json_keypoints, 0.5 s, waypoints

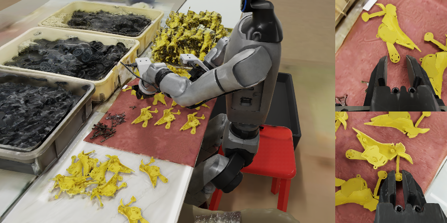R 207 -154 13, 59 35 -73, 51 -86 0, 11. L 347 -82 16, 36 -50 -79, -83 -55 -3, 29. Camera 51 863 687, 17 -78 -60, -98 -21 0
{"right": {"points": [135.8, -196.0, 99.9, 199.1, -140.6, 12.9, 214.7, -167.3, 12.8]}, "left": {"points": [303.7, -22.4, 110.9, 326.4, -95.8, 15.5, 367.4, -68.7, 17.0]}}

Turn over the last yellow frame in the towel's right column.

{"right": {"points": [135.9, -195.1, 107.5, 203.5, -144.7, 21.5, 213.4, -162.1, 21.5]}, "left": {"points": [304.1, -21.8, 122.1, 326.7, -96.8, 27.8, 368.6, -69.1, 29.2]}}
